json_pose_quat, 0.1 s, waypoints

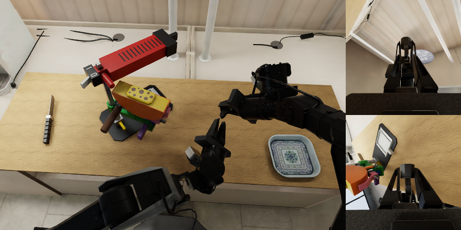R 433 -132 203, 43 53 -73, -16 -75 -64, 24. L 380 -116 198, 97 -25 6, 15 74 65, 19. Camera 40 -6 774, 53 4 -85, 7 -100 0
{"right": {"position": [0.433, -0.132, 0.203], "rotation": [0.320, -0.917, 0.151, -0.182], "gripper": 0.024}, "left": {"position": [0.380, -0.116, 0.198], "rotation": [0.708, 0.318, 0.609, 0.167], "gripper": 0.019}}

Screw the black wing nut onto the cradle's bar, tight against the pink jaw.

{"right": {"position": [0.434, -0.124, 0.197], "rotation": [0.306, -0.923, 0.109, -0.206], "gripper": 0.013}, "left": {"position": [0.388, -0.085, 0.238], "rotation": [0.692, 0.302, 0.620, 0.211]}}
